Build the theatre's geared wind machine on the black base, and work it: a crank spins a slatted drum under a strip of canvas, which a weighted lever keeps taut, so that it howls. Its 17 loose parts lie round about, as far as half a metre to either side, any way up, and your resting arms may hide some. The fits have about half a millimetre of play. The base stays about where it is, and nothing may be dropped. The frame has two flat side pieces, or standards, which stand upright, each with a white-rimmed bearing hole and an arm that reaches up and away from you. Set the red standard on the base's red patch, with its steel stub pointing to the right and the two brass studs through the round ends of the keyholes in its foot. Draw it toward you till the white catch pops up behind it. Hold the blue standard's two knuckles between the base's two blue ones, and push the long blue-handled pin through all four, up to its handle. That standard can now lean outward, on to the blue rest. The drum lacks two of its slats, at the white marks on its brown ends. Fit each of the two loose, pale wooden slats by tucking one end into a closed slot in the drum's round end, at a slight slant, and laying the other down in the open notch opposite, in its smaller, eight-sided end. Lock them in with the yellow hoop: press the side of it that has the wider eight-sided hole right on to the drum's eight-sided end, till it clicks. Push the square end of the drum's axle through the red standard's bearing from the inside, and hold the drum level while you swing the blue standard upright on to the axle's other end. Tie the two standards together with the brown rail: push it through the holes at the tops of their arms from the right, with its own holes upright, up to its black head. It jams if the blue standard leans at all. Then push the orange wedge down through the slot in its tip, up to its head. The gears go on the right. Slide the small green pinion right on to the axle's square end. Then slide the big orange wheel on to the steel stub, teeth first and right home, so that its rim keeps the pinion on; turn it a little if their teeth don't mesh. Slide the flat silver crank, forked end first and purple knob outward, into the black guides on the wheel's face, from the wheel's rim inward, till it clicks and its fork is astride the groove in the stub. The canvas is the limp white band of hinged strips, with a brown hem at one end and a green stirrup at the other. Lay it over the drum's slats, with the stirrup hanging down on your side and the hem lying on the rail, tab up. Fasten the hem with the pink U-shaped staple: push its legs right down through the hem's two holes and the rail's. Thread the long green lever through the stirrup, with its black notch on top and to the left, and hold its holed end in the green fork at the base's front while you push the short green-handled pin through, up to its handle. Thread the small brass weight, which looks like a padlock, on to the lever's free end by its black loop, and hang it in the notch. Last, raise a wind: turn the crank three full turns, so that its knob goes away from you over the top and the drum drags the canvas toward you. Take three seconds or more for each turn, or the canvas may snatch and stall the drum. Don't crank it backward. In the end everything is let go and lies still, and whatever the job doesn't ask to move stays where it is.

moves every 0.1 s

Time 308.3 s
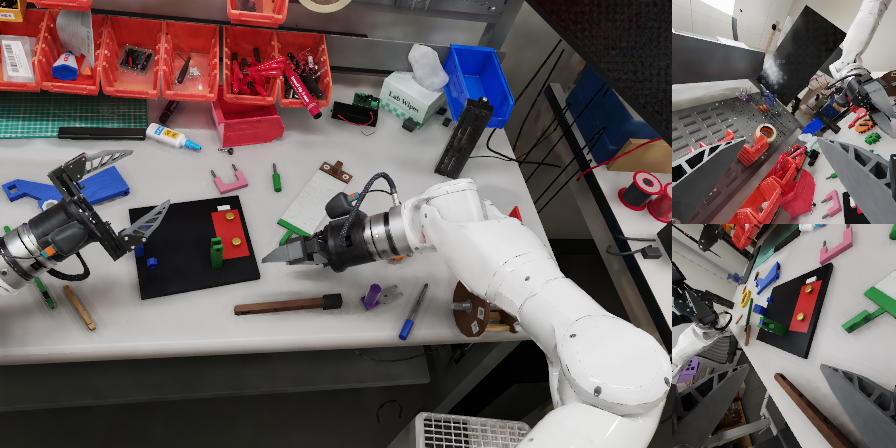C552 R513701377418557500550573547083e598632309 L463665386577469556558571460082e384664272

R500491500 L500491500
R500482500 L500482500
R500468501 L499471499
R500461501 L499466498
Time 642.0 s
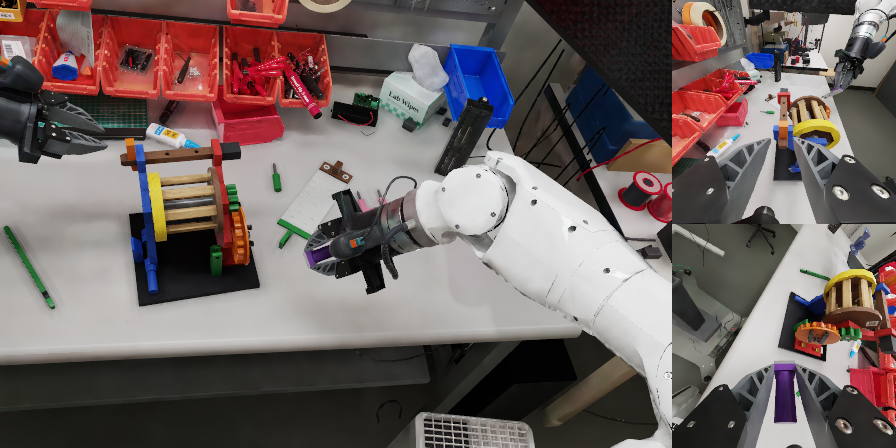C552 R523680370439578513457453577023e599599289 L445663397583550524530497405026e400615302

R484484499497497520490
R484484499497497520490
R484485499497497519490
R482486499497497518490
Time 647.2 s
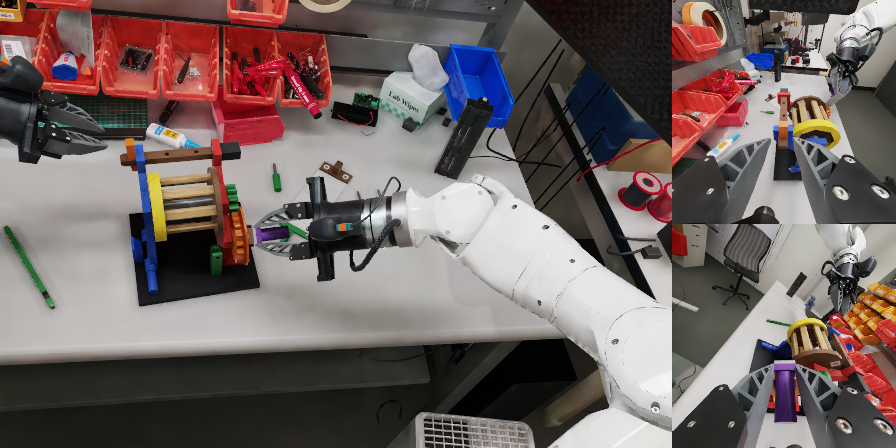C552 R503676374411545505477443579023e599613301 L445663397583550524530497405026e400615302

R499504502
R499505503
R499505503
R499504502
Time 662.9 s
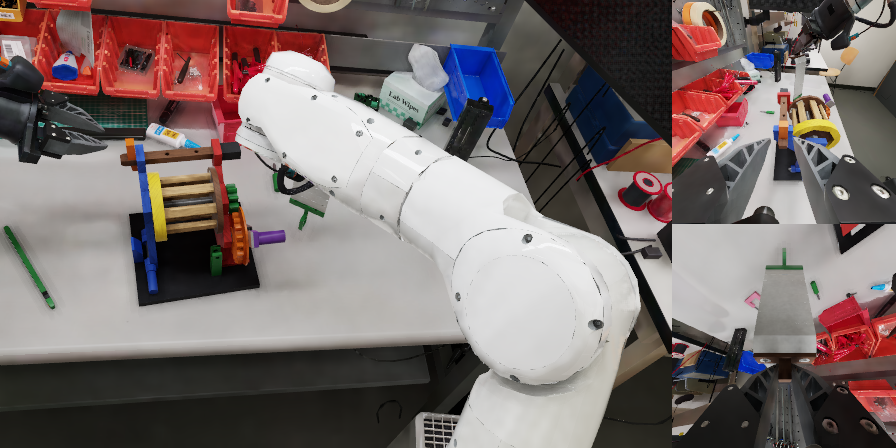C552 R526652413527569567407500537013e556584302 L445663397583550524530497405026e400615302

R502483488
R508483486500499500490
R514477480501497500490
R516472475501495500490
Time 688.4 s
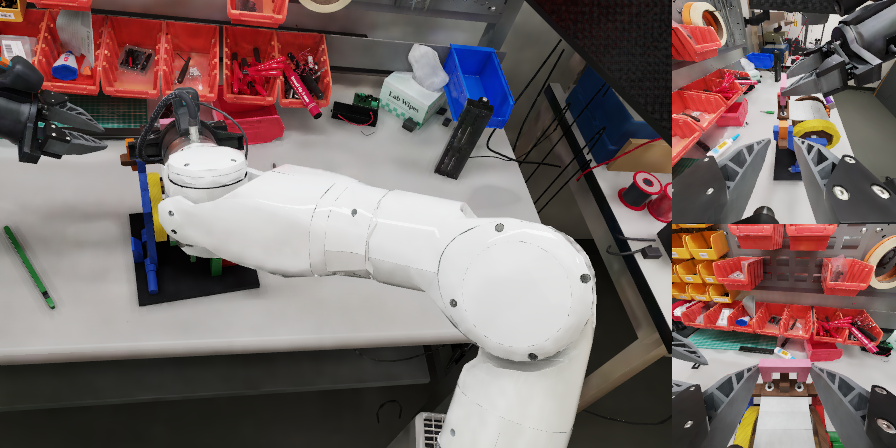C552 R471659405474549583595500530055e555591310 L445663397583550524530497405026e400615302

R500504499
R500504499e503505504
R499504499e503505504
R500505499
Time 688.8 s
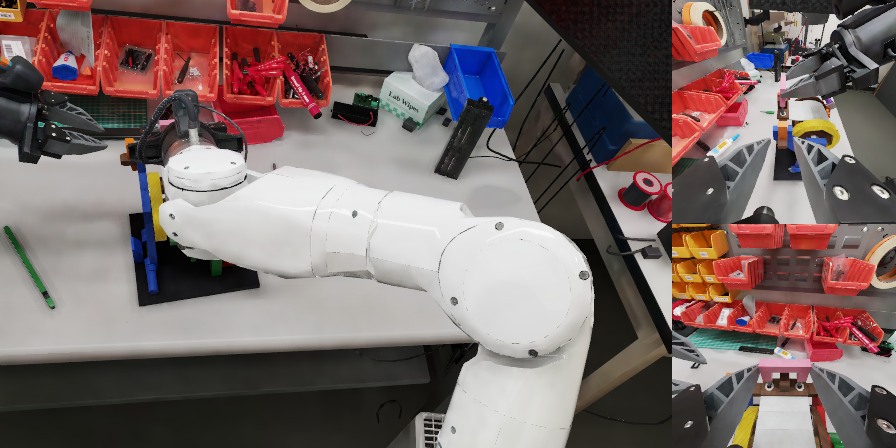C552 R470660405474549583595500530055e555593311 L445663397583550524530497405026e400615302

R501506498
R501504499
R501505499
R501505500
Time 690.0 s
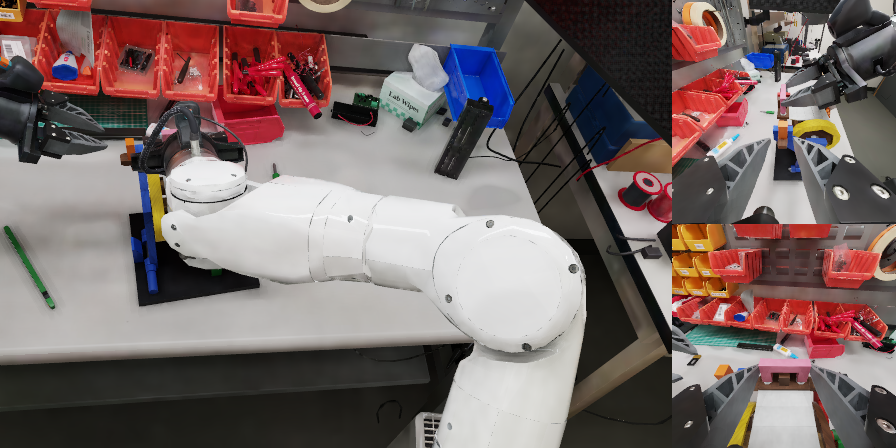C552 R471664405474549583595500530055e555594312 L445663397583550524530497405026e400615302

R499504499
R499504499
R500504499
R500504499
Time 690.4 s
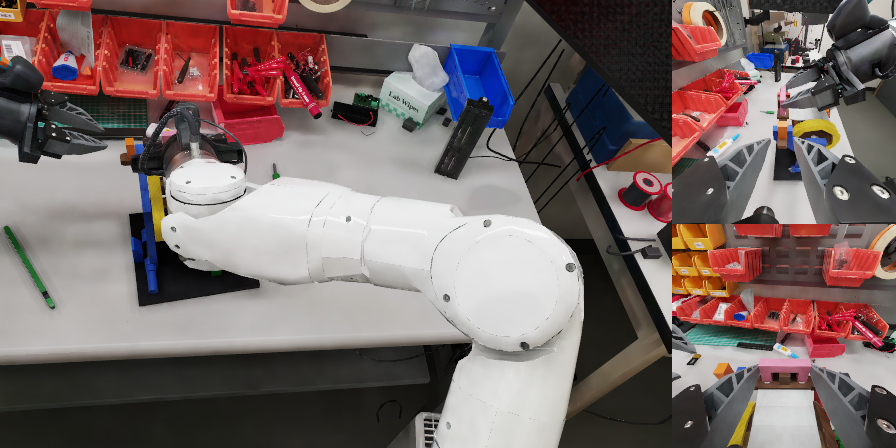C552 R471665405474549583595500530055e555594313 L445663397583550524530497405026e400615302

R500504499
R500503498
R500503498
R500503498
R500503498
R500503499
R500503499
R500503499
R500503499499499499514
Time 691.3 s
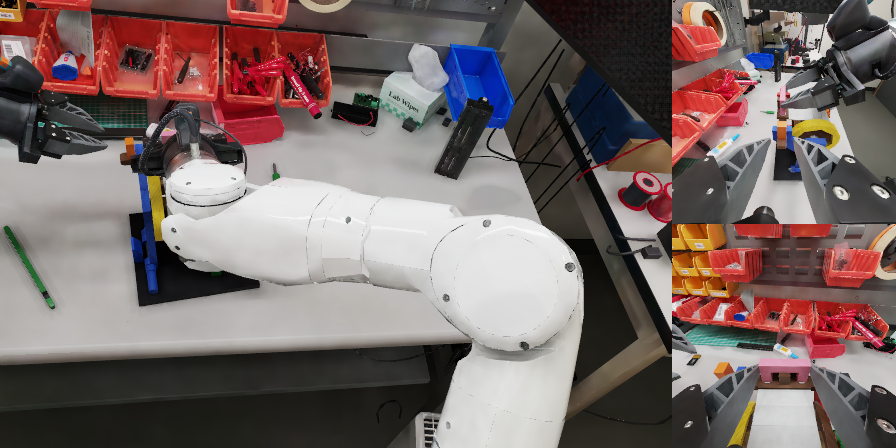C552 R471665405473549583595500530056e555595313 L445663397583550524530497405026e400615302

R500503499499499499510
R501502499499500500508
hold
hold
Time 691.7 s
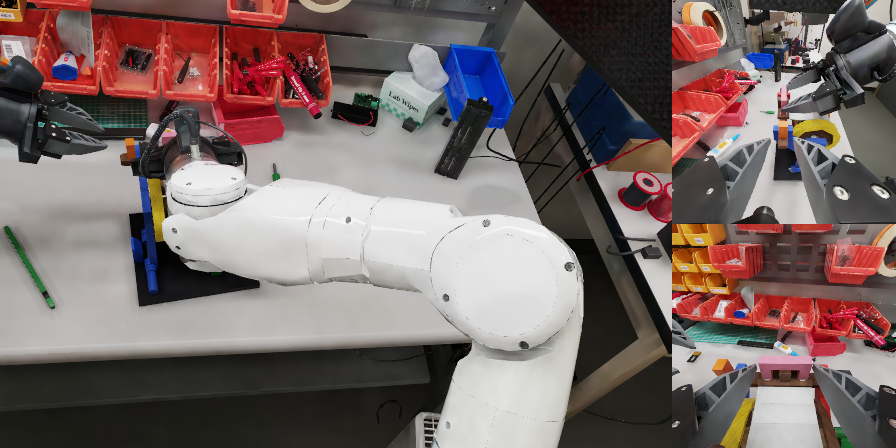C552 R471666405473550582595500531065e555594313 L445663397583550524530497405026e400615302

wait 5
R502497495 L498504496501501503500
R503494491 L496509492502503505500
R504491486 L494513489503506508500
R505489483 L492516488503508510500
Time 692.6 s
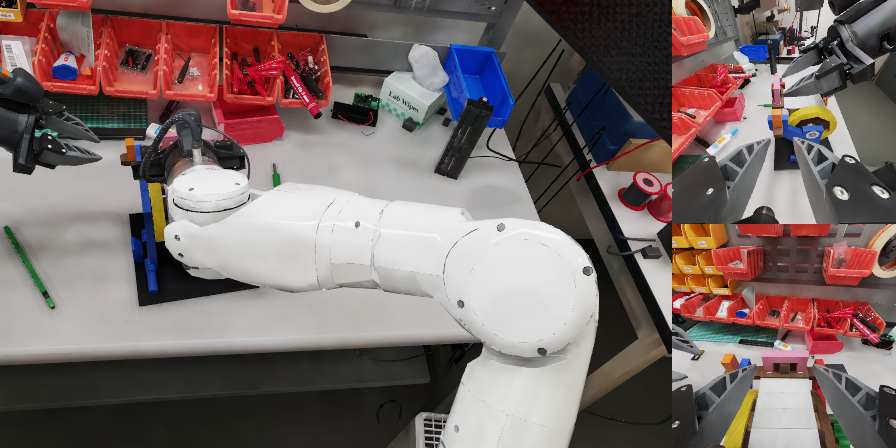C552 R472664401473550582595500531065e557593311 L443667394579557521524502403026e400614301

R505489485 L492517487503510512500
R504490488 L492518486504511514500
R503494493 L492517487504511515500
R501497497 L493516487504511514500
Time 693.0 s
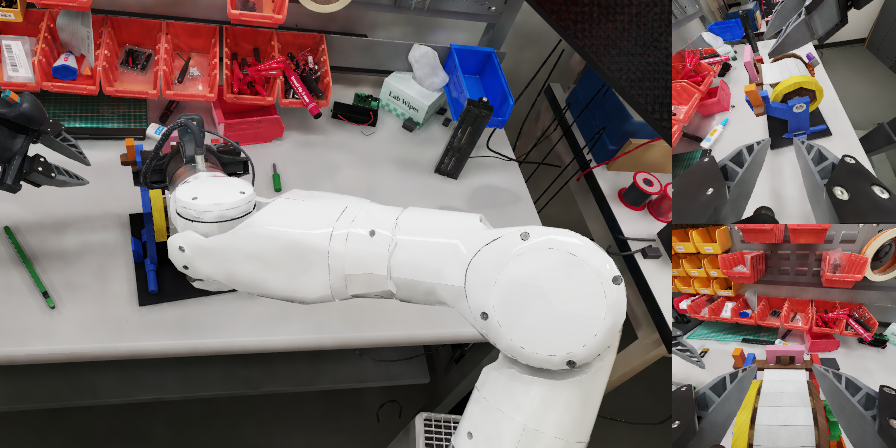C552 R473661397473550582595500531065e560590308 L439674389569571513507511401026e401611301

R500499500 L494516487504512514500
L493517487504512515500
L494516487504512515500
L494516487504511514500
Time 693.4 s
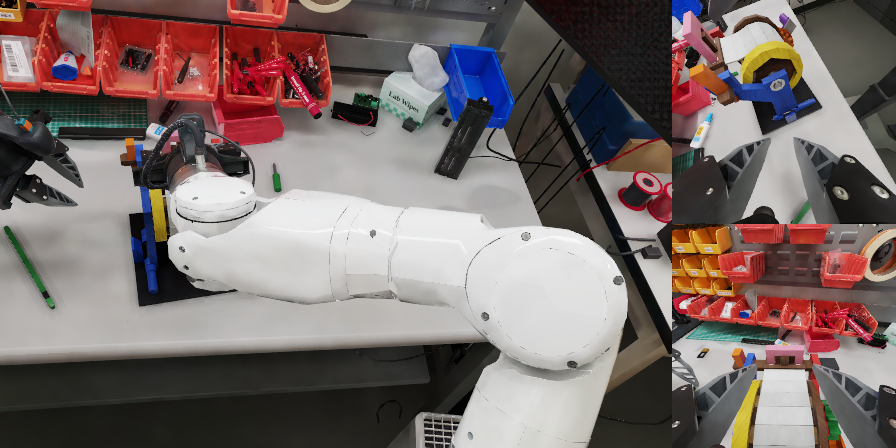C552 R473661396473550582595500531065e560590308 L436681384554584508487517402026e403606300

L493516487504511514500
L493517486504512515500
L494516486504512515500
L494516486504512514500
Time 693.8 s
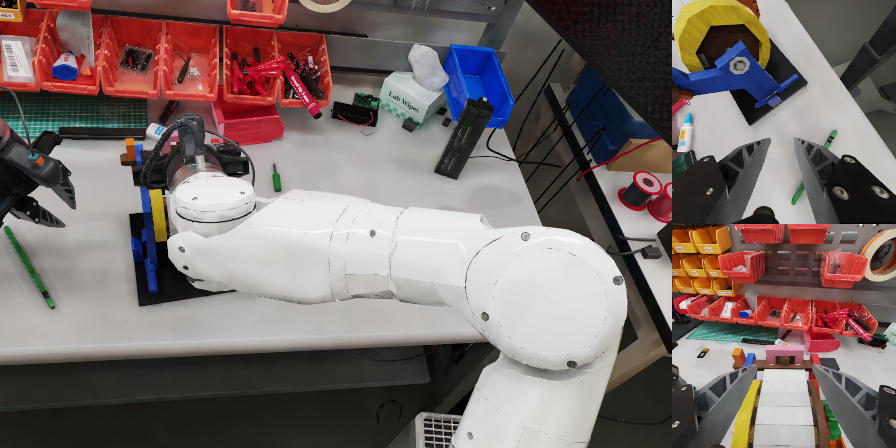C552 R473661396473550582595500531065e560590308 L432688379536593506468519407026e404601296

L494516486504512514500
L494517485504512515500
L494516486504512515500
L494516486503512514500
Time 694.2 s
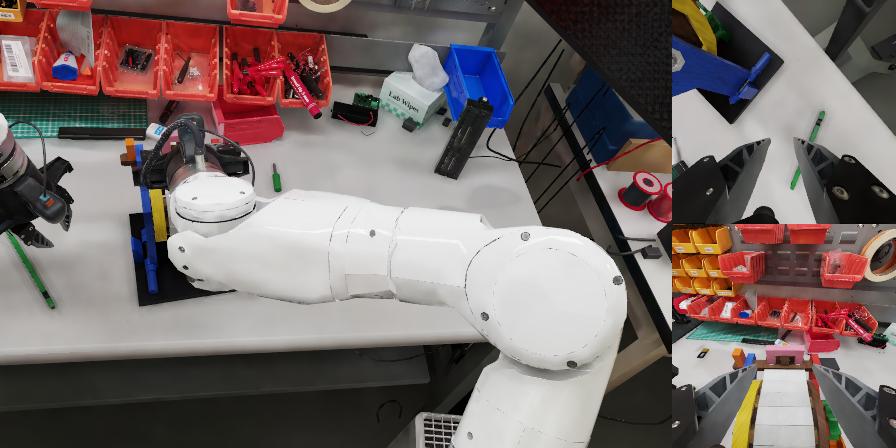C552 R473661396473550582595500531065e560590308 L429694374517598508449515416026e405596293

L494516486503511514500
L493517486504511514500
L494517484504512514500e501494492
L494517484503511513500
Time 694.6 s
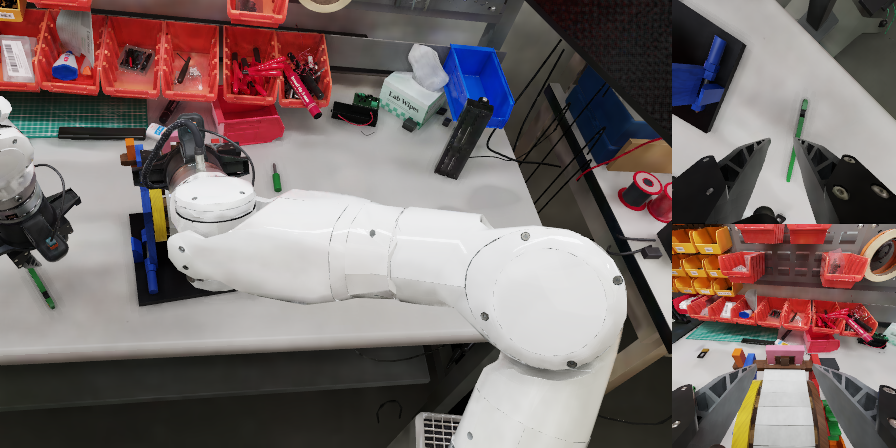C552 R473661397473550582595500531065e560590308 L425701369498599513434508426026e407592290

L498511490502507508500
L497509492501505506500
L496508493502505507500
L497508492501504506500
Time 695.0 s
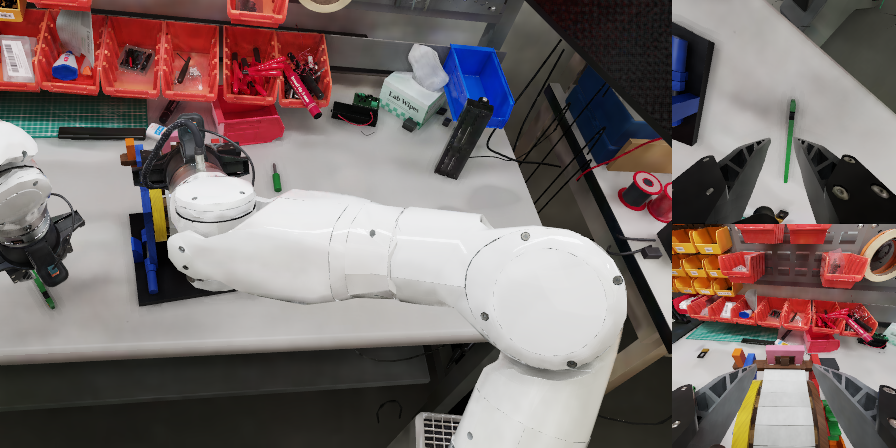C552 R473661397473550582595500531065e560590308 L424705366489598516427503431026e407591289

L498506494501504504500
L497506495501503503500
L498506495501502503500
L498506495501502503500
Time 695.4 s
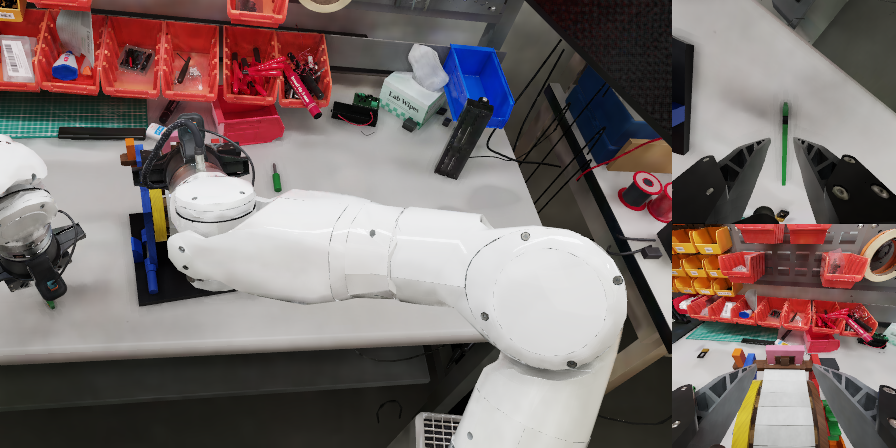C552 R473661397473550582595500531065e560590308 L423707364485597518425501434026e408590289

L498505495501503503500
L498503496
L499501499
hold
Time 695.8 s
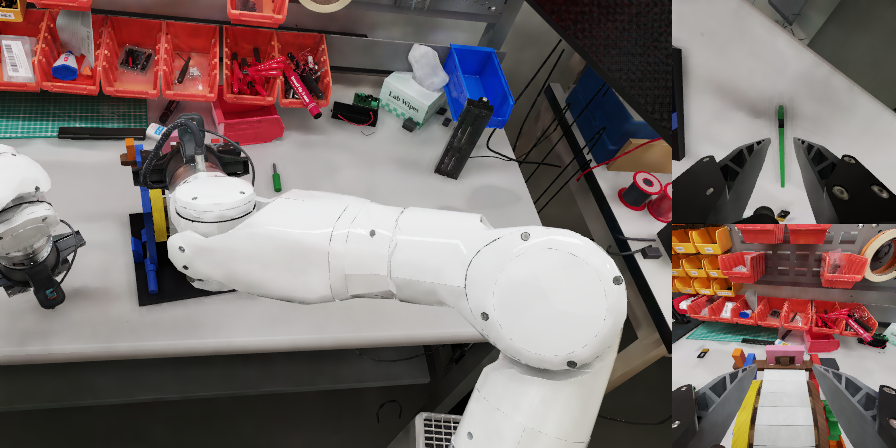C552 R473661397473550582595500531065e560590308 L423708363484597519423500436026e408590289

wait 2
L499503502500500501500
L498505503499500502500
L499505503
L499505503
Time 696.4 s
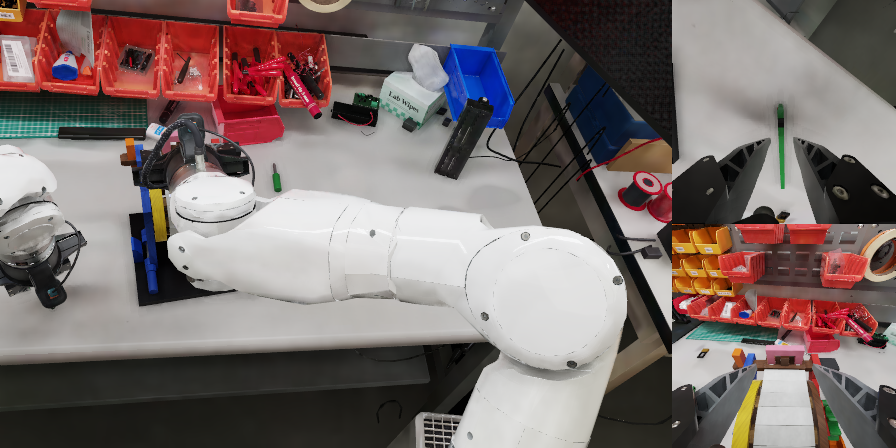C552 R473661397473550582595500531065e560590308 L422710364482597518423498436026e409591291

L499507502
L498507503500499501500
L498506503
L499506502
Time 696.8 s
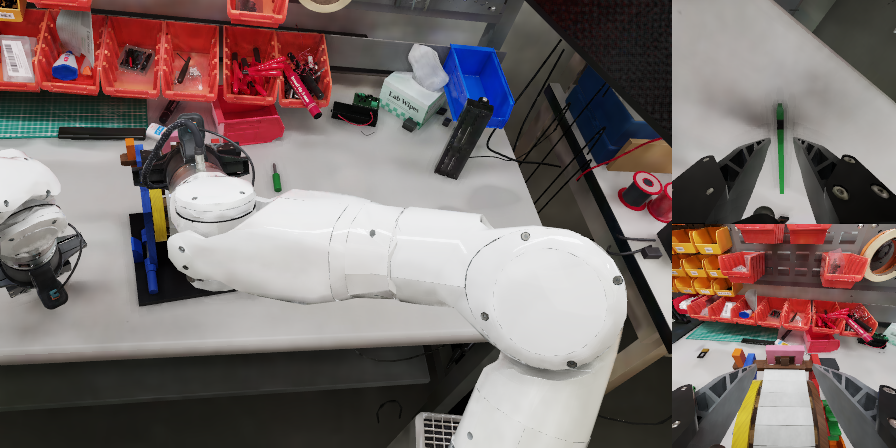C552 R473661397473550582595500531065e560590308 L421713365481597518424497435026e410592293

L500507502
L499507502
L499505501
L499504501
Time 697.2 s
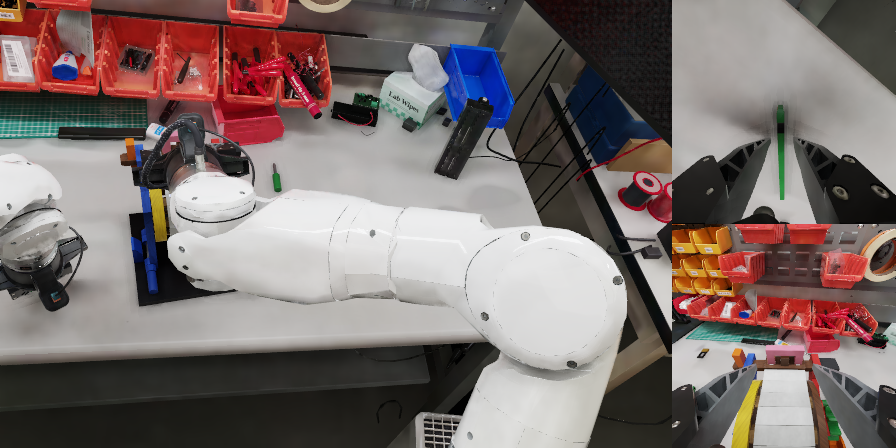C552 R473661397473550582595500531065e560590308 L421715365481597518424497435026e410593295

L499506501
L499504501
hold
hold
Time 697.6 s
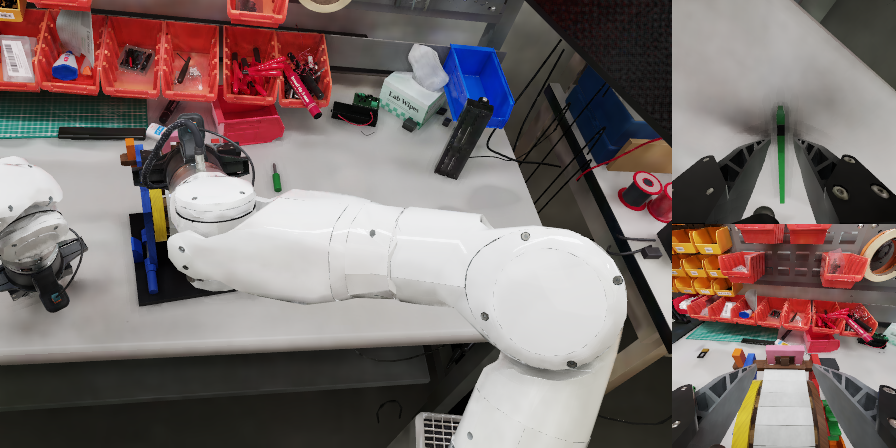C552 R473661397473550582595500531065e560590308 L421716365481597518424497435026e410593295

hold
hold
L500500500499500500474
L500500500499500500474
L500500500500500500487
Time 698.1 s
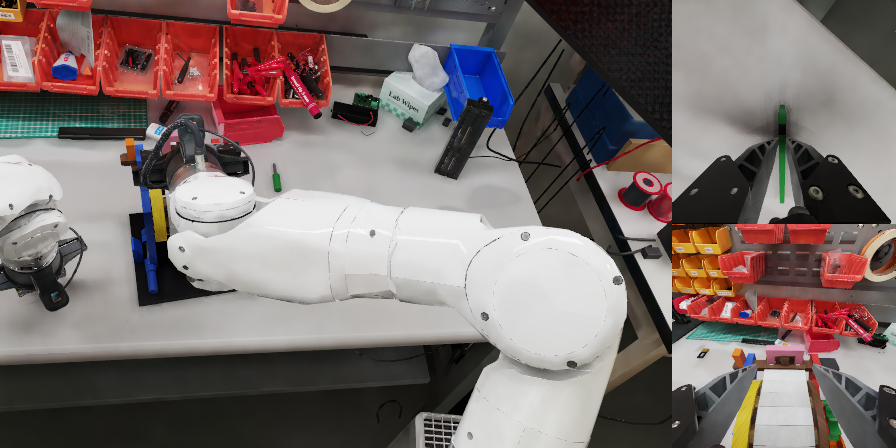C552 R473661397473550582595500531065e560590308 L420716366481597517424497435007e410593296

L501500500500500500494
L501500500500500500494
L500500500500500500494
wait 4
R509498500 L500495500
R518495499 L500490499
R529494499498500499500 L502484497500503500494
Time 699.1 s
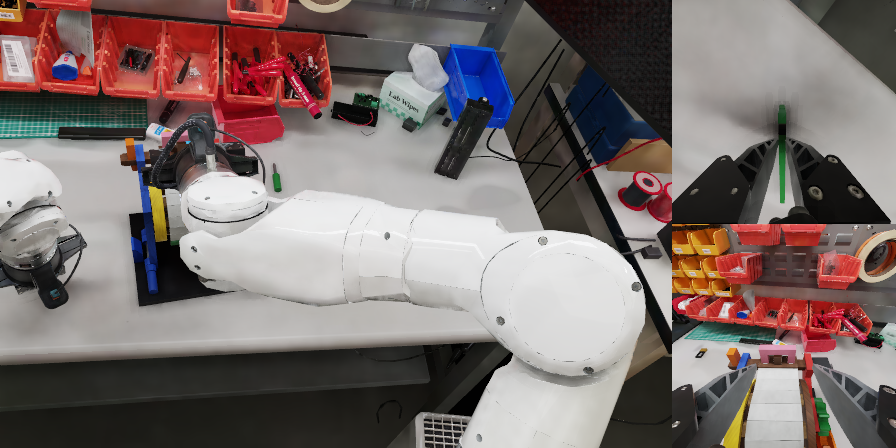C552 R478660396474551582595500531065e564590307 L421713365481597518423497436007e410592294

R535493499497500499500 L503482493500505499494
R525494501 L502488495500503499494
R526496501498501500494 L502490494500505500494
R531498500496501499494 L503487492500508500494
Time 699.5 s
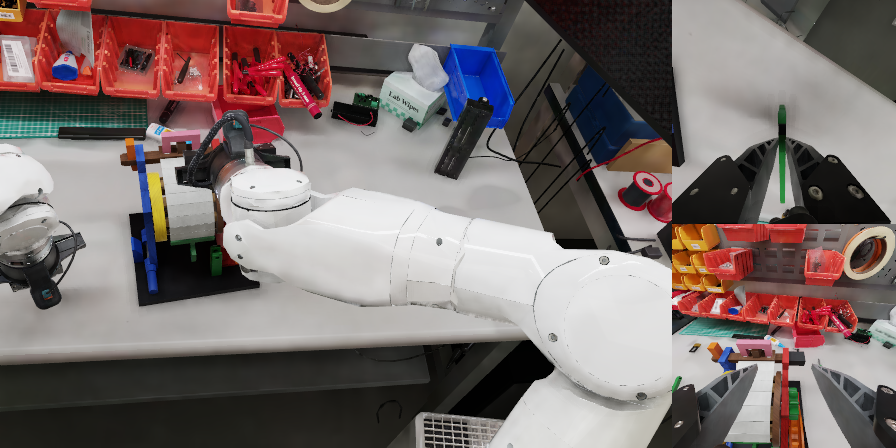C552 R489658396475554580595499531061e573589302 L422708363483597519419497442007e408590289

R537496503496502499500 L503485492500508499494
R536499504495502499492 L503488491500509499494
R537504505493502499492 L503490490500512500494
R536504507493502499495 L504491490500512500494
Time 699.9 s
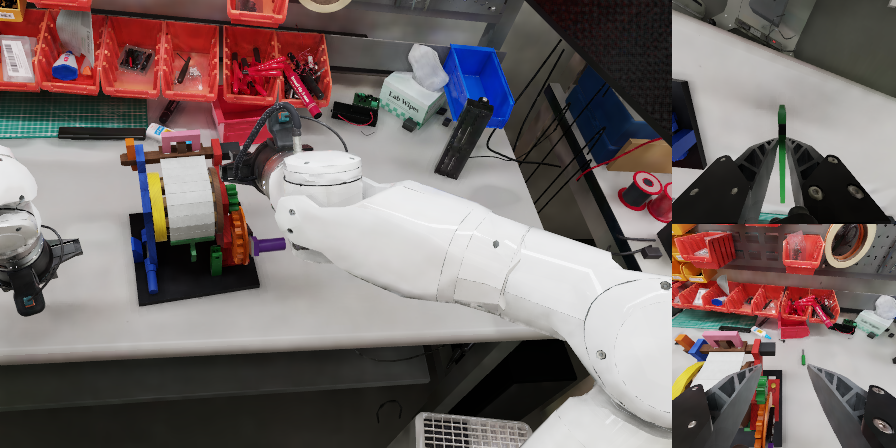C552 R503659397478562576596499529052e581590298 L423703360486597521411497455007e405588282

R533508510493502499490 L504492492500512499494
R532514513493503499490 L504493492500513499494
R529516513493503499495 L502494493500512499494
R524522513492502498493 L503494493500512499494
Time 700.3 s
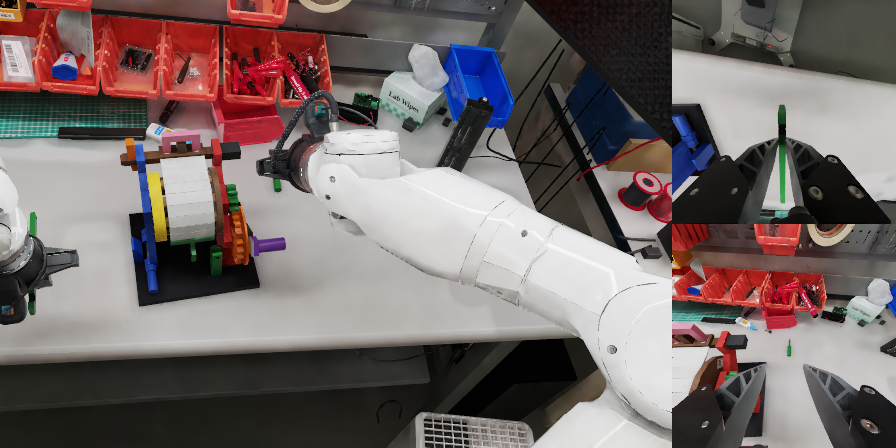C552 R515664402481569570597500526042e584593299 L424700357491597524404498472007e401589276

R520526516491502498493 L503494493500513499494
R518528515492502498500 L503494494500512499494
R512530516493502498500 L502494494500512500494
R507533517492502498500 L502494494500513500494
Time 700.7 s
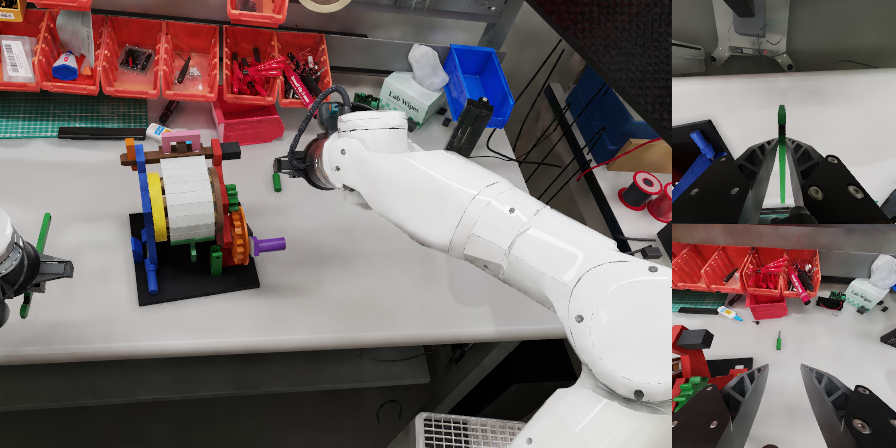C552 R521674408485577562597500523036e581596304 L425697354495597525400497491007e397591270

R504534516492502498500 L502495494500512499494e485514488
R500535516493501498500 L502495495500512499494e485515489
R496536516493501498500 L503495495500512499494
R495536515494501498500 L503495496500512499494
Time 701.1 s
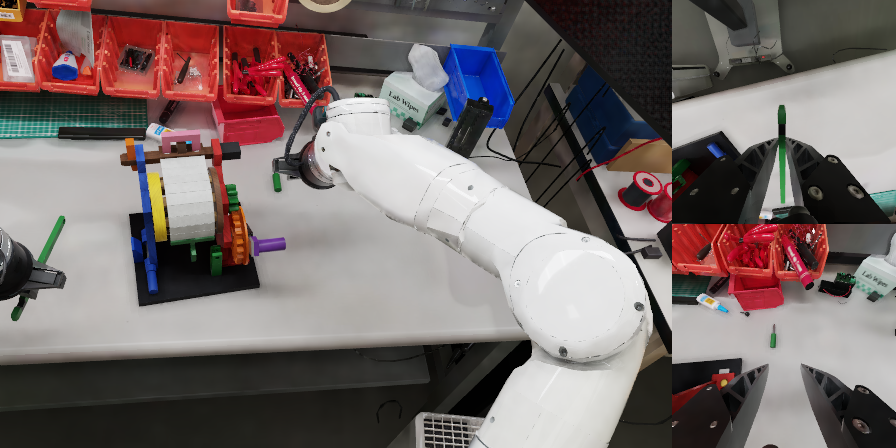C552 R521686415488582556598500521036e573602313 L426695352500597525400498509007e392597266

R491536515495501498500 L503496496500512499494
R489536514495501499500 L503495497500513499494
R488536513495500499500 L503494498500513499494e495506493
R487535513496500499500 L503494499501514498494e503493493
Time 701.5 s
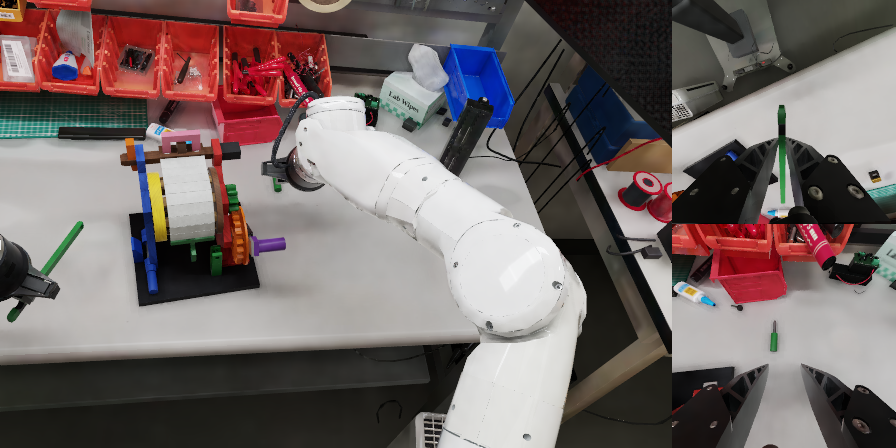C552 R517699422490586551598499520036e563610321 L428693351507597524404499529007e388601263

R485534514496500499500 L500495496500516500494
R489524508 L498498496499510500494
R490519506 L500498499500511500494e505493499
R491518507 L501497499500516500494e503496500
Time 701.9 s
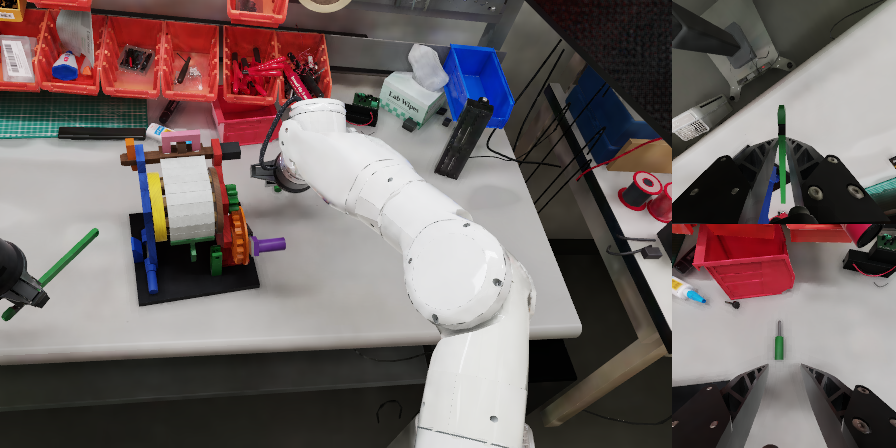C552 R513707426491587549598499519036e556618325 L428692349512597522412500548007e390598262

R493514503 L502497500500518500494
R497508499 L503498502500518499494
R500502499 L506500504500519499494e513484511
L506500505500518500494e520476514
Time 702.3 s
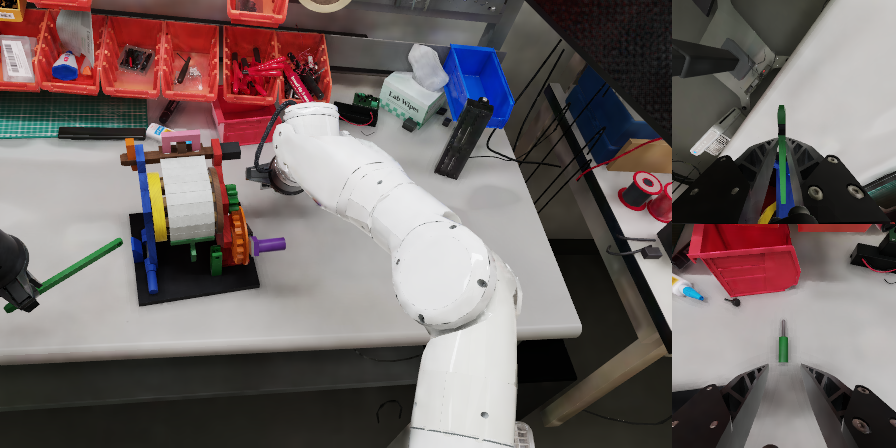C552 R512709426491587548598499520036e554620326 L431691350519596518429500570007e392596265

L503503505499518501494
L505505508499518500494
L509506512500518500494
L511508515500518500494
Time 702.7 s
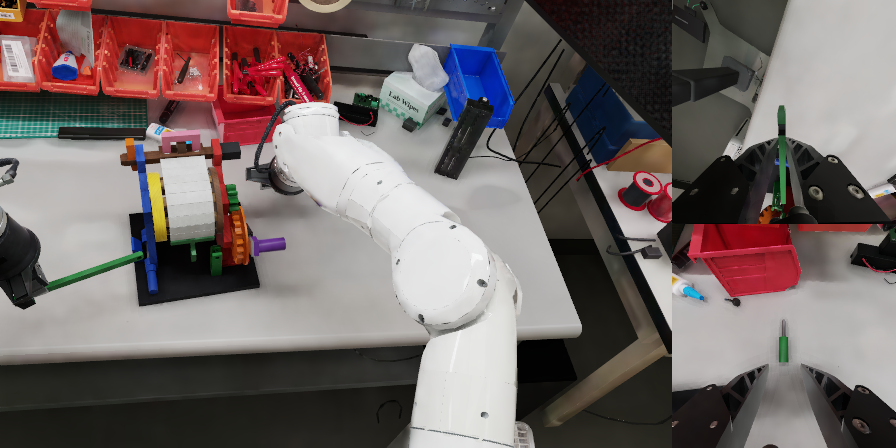C552 R512710426491587548598499520036e554620326 L434693354523597512450501587007e397593274

L513511519500516500494
L513511521500513500494
L510508515500508500494
L508506512500505500494
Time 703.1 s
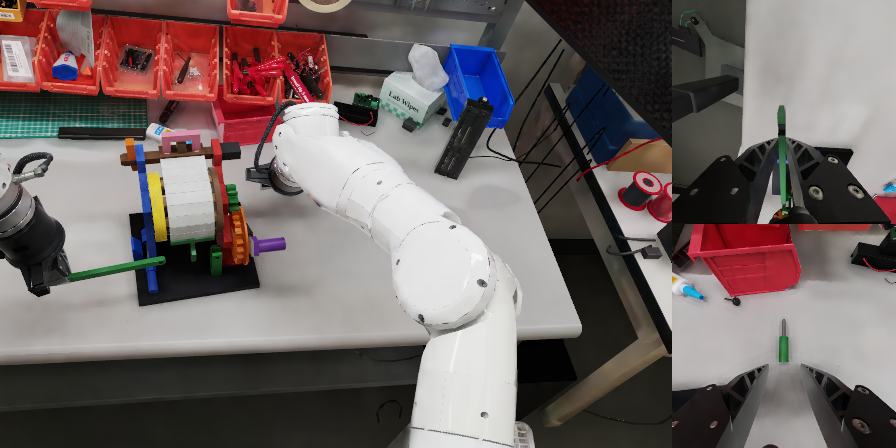C552 R512710426491587548598499520036e554620326 L439697360525596508465501594007e401594285

L508506511500504500494
L507506510500503501494
L506505509500503500494
L505503507
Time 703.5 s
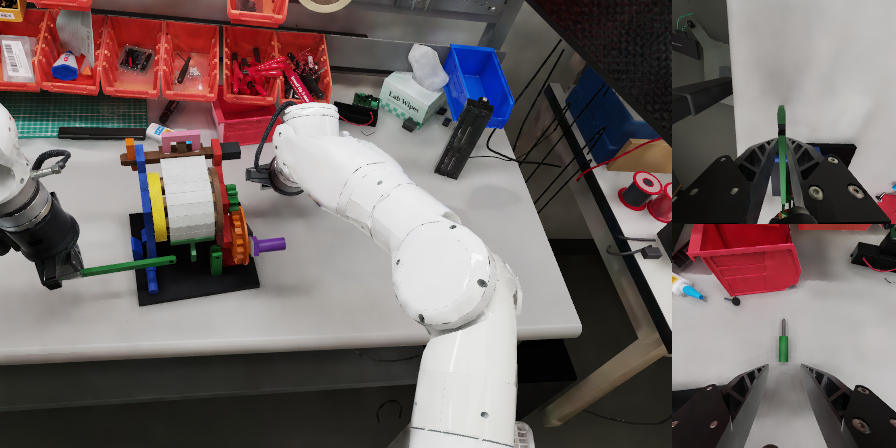C552 R512710426491587548598499520036e554620326 L442699364525597507469501595007e404594290

L504502505
L505502505
L505503506500501500494
L504503506
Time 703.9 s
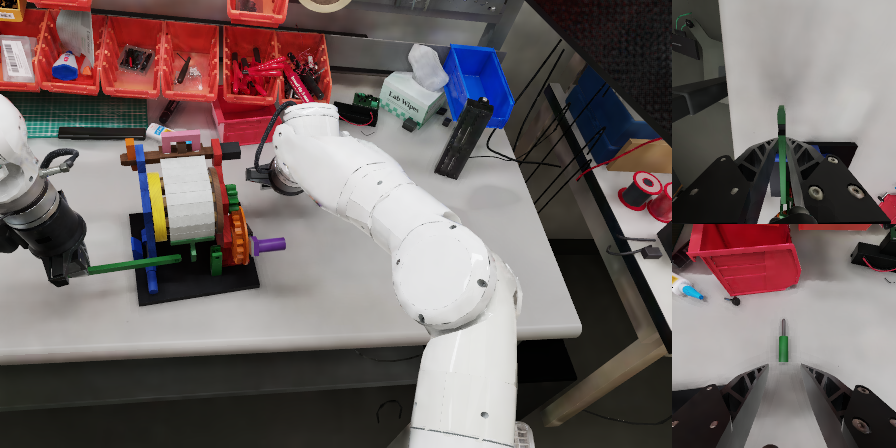C552 R512710426491587548598499520036e554620326 L443701366525597507470501595007e405595292

L503502504
L502501502
hold
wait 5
R499502502501501500500
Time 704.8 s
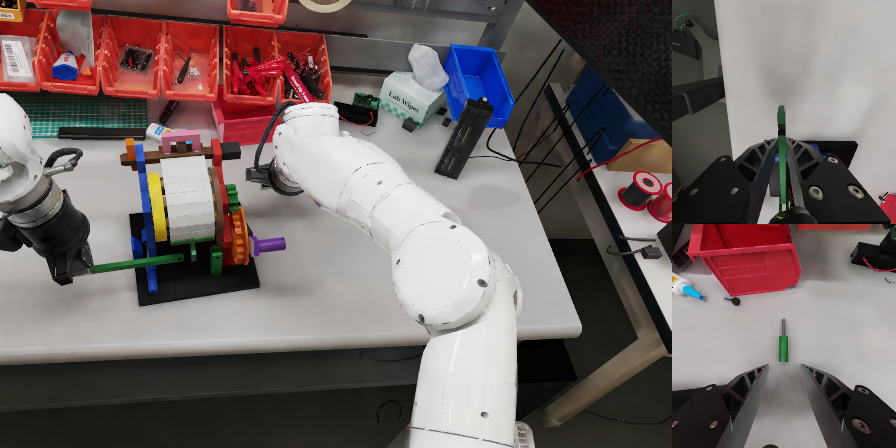C552 R512710427491587548598499520036e554620326 L444701367525597507470501595007e406595293

R498505504
R498506504502501500500
R498505504
R499506503502500500500
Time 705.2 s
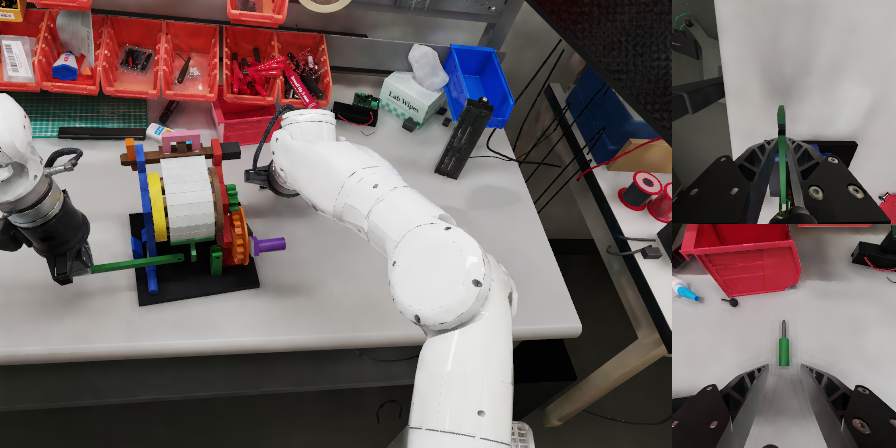C552 R511712428491586550598499518036e553622326 L444701367525597507470501596007e406595293

R499506505
R497507504502500500500
R498504503
R498504502
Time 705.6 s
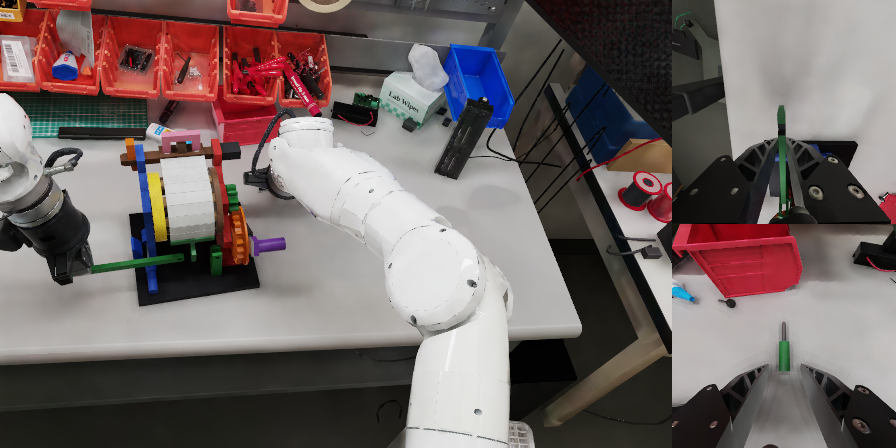C552 R511714429491585552598499518036e553623327 L444701367525597507470501596007e406595293

R499504504
R499506505
R499504503
R498504503
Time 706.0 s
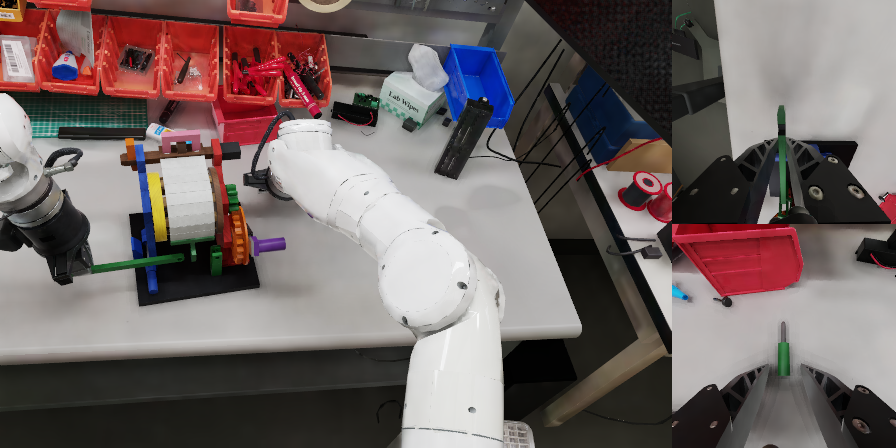C552 R511716430491585552598499518036e552625327 L444701367525597507470501596007e406595293

R498504504
R499503503
R499502501
R500500500
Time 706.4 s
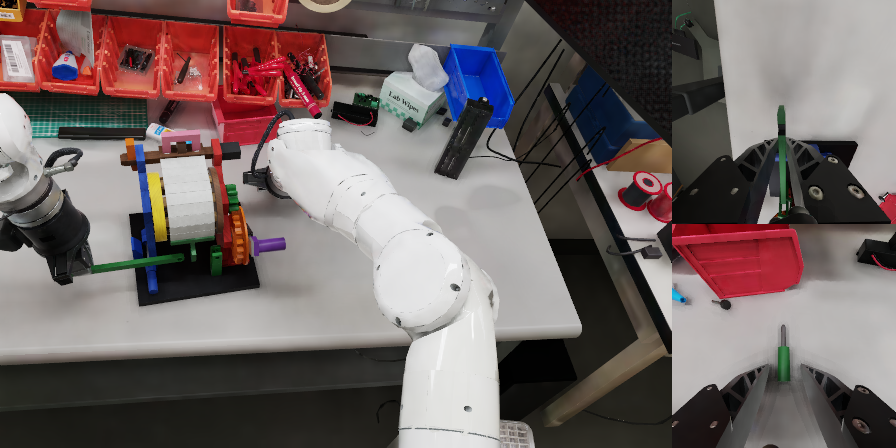C552 R511717432491585553598499518036e551627328 L444701367525597507470501596007e406595293

hold
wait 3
R500499500
R500499500500500500464
R500499501500500500464
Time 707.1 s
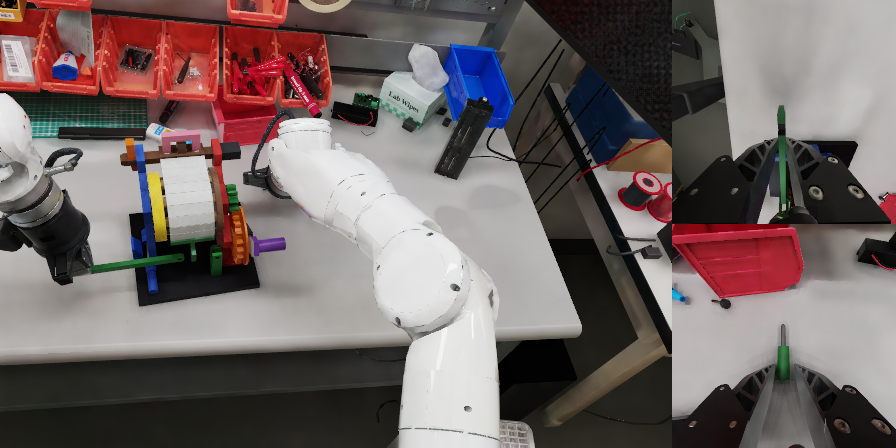C552 R511717431491585552598499518018e551626327 L444701367525597507470501596007e406595293

R500499501500500500479
R499499501501500500487
R499499500501500500487
R500499500500500500487
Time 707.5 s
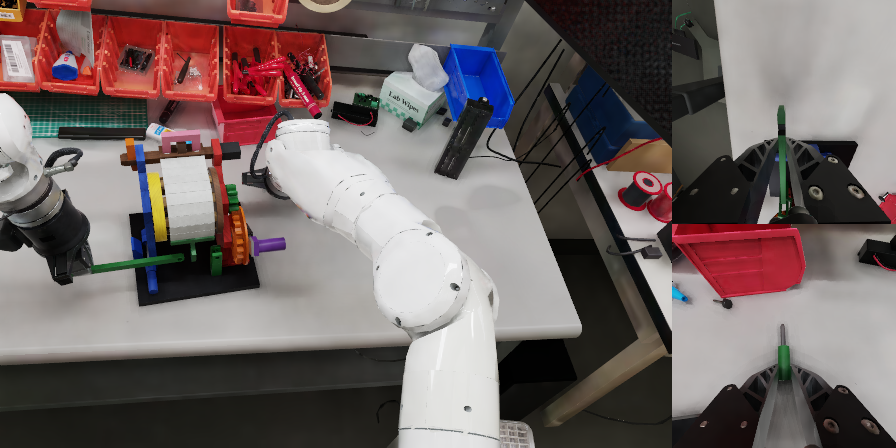C552 R510717431491585553598498519014e551626327 L444701367525597507470501596007e406595293

hold
hold
hold
hold
R499496499
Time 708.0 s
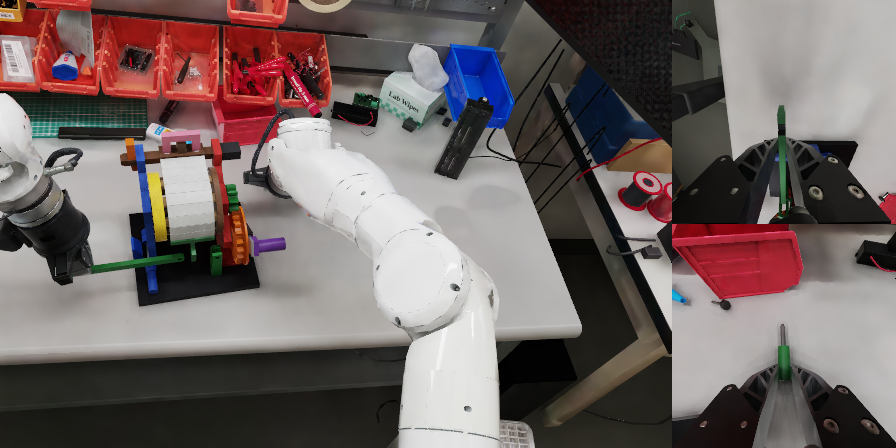C552 R511716432492585553598498518014e551626327 L444701367525597507470501596007e406595293

R499491499
R502483497500500503490
R504479495500500505490
R507475490499500508490
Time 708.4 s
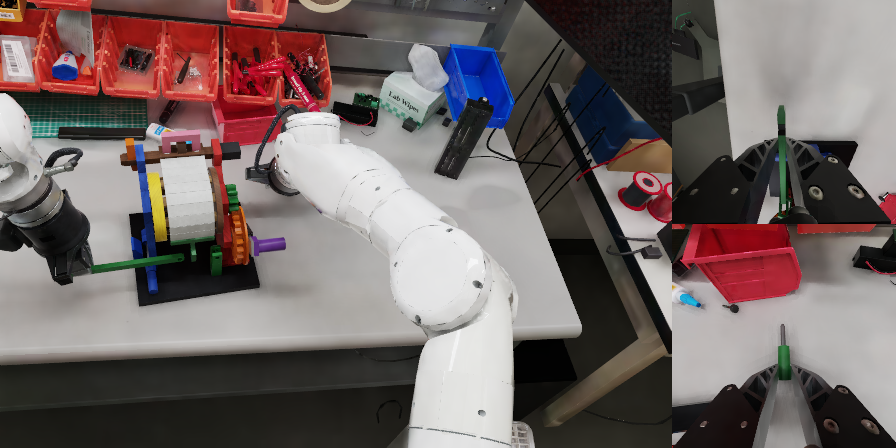C552 R511711429487585552598503519014e556622326 L444701367525597507470501596007e406595293

R507473485498499511490
R511473479498499515490
R513475474497499518490
R515480470496499517490
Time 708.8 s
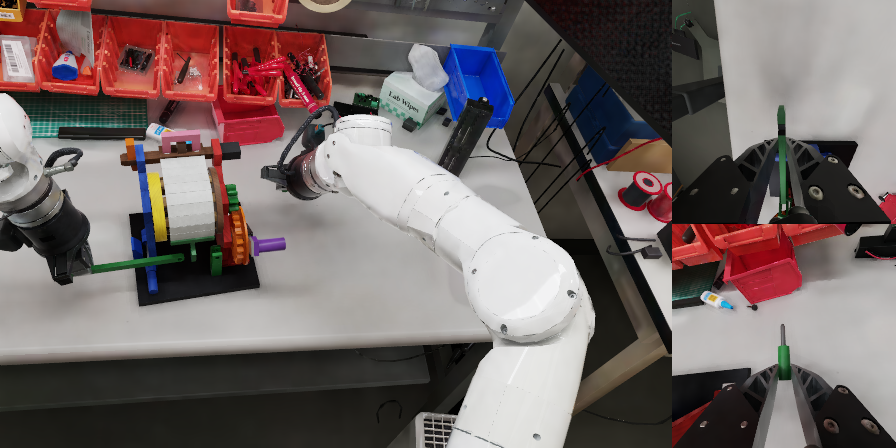C552 R514702419468582547594525521014e572615320 L444701367525597507470501596007e406595293

R516482469496499516490
R512488478497499511490
R512491477496499509490
R510494469495498510490
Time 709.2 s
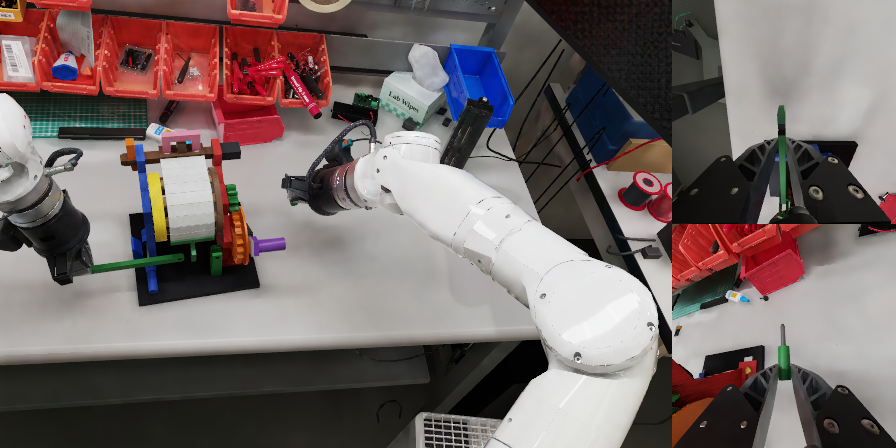C552 R517698408453578541588542522014e586614313 L444701367525597507470501596007e406595293

R511495471495498509490
R510498470495498507490
R508500467495498505490
R508502465494498504490
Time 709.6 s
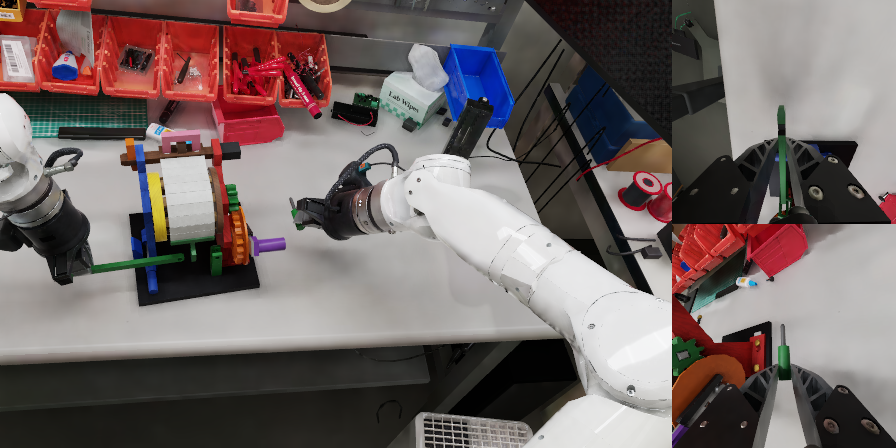C552 R520698395445576534583551521014e596615305 L444701367525597507470501596007e406595293

R504503465495498502490
R501504465497498500490
R499505464497497498490
R499502479
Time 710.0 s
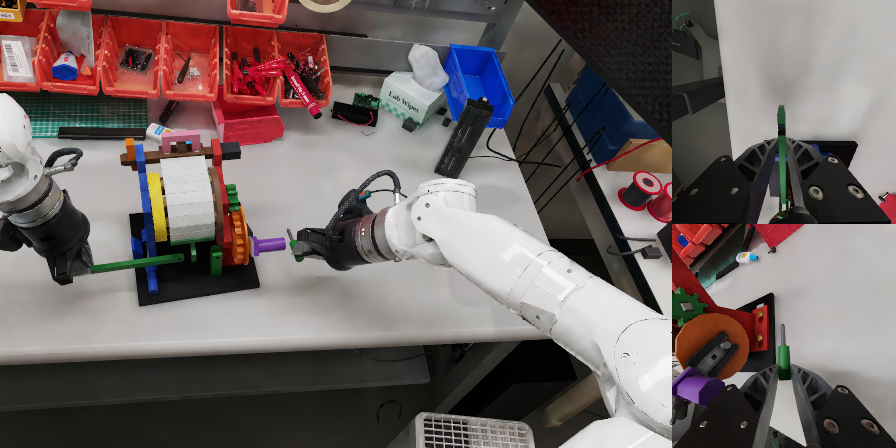C552 R520700381444578528583552521014e601614299 L444701367525597507470501596007e406595293

R496502479499499497490
R493505472500499494490
R490505466500498493490
R486503468502498490490
